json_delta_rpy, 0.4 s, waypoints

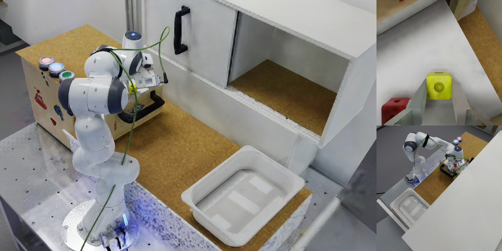R 310 -401 139, 22 -13 -97, -50 -87 0, 34. Camera -920 620 1294, 49 -58 -65, -73 -68 5

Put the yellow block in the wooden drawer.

{"arm": {"position": {"x": -0.5, "y": -0.4, "z": 0.1}, "rotation": {"roll": 0.0, "pitch": -0.1, "yaw": -0.4}, "grip": 0.33}}
